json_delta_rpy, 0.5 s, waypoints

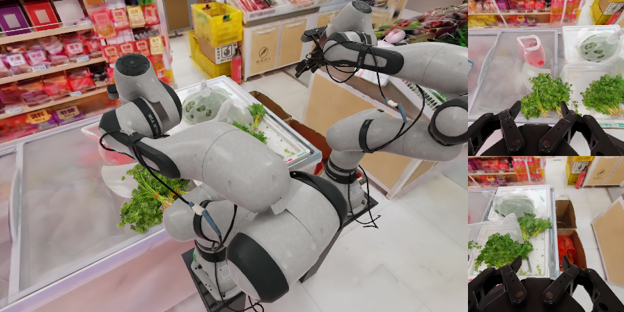R 354 -359 405, 50 1 -87, -1 -100 -2, 89. L 345 366 397, 49 2 -87, 0 -100 -2, 89. Camera -370 440 941, 60 -36 -71, -52 -85 0

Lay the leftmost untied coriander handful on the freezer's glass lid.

{"left": {"position": {"x": 2.5, "y": -46.5, "z": -26.0}, "rotation": {"roll": -3.3, "pitch": -0.7, "yaw": 7.1}, "grip": 1.00}}
